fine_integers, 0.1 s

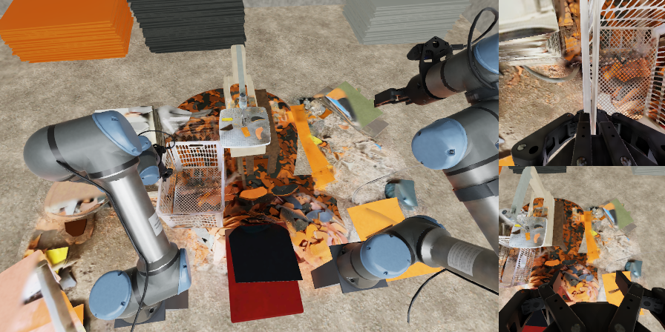R 375 -450 427, 50 -1 -87, -3 -100 0, 88. L 532 379 -146, 0 0 -100, -7 -100 0, 6. Camera -74 17 934, 50 -6 -86, -13 -99 0
37514,-44993,42652,30317,-398,8126,8759,53180,37949,-14558,-31361,1045,-18,585

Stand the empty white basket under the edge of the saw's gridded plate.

37514,-44994,42654,30317,-398,8127,8760,55896,34766,-15127,-31377,-443,7,17
